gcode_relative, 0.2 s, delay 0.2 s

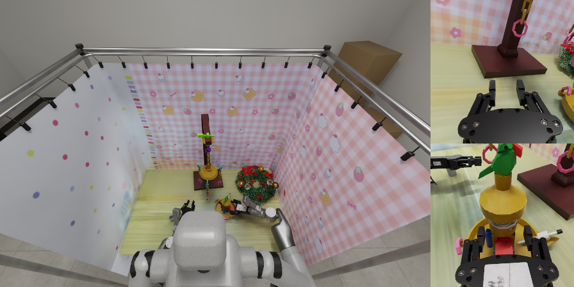R 357 -136 92, 34 90 -27, 94 -35 0, 56. L 378 125 87, 96 -27 -2, -25 -94 25, 30. Camera -113 -31 1173, 69 0 -72, 0 -100 1

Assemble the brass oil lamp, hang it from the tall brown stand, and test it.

T1 G91 G1 X2.2 Y6.9 Z-1.7 A0.0 B0.0 C0.0 S54.9
T2 G91 G1 X0.0 Y0.0 Z0.0 A0.0 B0.0 C0.0 S30.5
